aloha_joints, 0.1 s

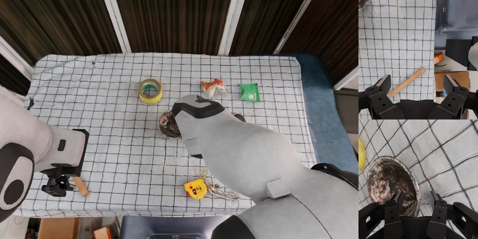R joints 21 28 1 -125 87 162 -74, 545 -29 36, 26 44 -86, -44 -73 -52, 45. L joints 0 -40 1 -153 0 112 44, 325 251 305, -2 -1 -100, -100 -2 2, 85. Camera 222 -25 866, 41 3 -91, 5 -100 -1
[-0.007, -0.705, 0.016, -2.678, -0.001, 1.951, 0.768, 1.00, 0.371, 0.487, 0.022, -2.188, 1.515, 2.835, -1.297, 0.53]

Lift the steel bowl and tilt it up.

[-0.007, -0.705, 0.016, -2.678, -0.001, 1.951, 0.768, 0.95, 0.371, 0.484, 0.021, -2.189, 1.510, 2.834, -1.296, 0.49]
